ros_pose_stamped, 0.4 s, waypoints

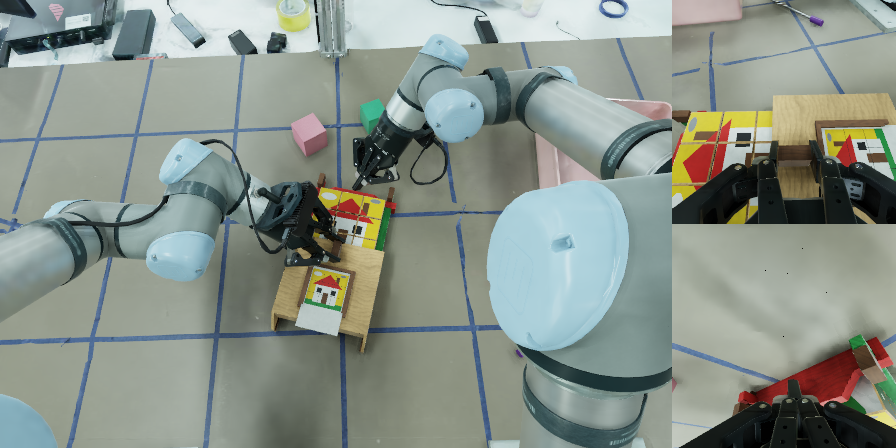R 609 -46 35, -33 47 -82, -82 -57 0, 0. L 448 4 88, -18 -68 -71, -96 27 -1, 33. Camera 177 -20 801, 41 3 -91, -2 -100 -4
right_pose: {position: {x: 0.6093, y: -0.0463, z: 0.0354}, orientation: {x: -0.844, y: 0.443, z: 0.267, w: 0.141}}
right_gripper: {position: 0.0000}
left_pose: {position: {x: 0.4475, y: 0.0044, z: 0.0884}, orientation: {x: 0.559, y: -0.737, z: 0.233, w: 0.300}}
left_gripper: {position: 0.0329}

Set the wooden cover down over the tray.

right_pose: {position: {x: 0.6095, y: -0.0465, z: 0.0355}, orientation: {x: -0.845, y: 0.442, z: 0.267, w: 0.140}}
left_pose: {position: {x: 0.4705, y: -0.0020, z: 0.0884}, orientation: {x: 0.559, y: -0.737, z: 0.233, w: 0.300}}
left_gripper: {position: 0.0001}
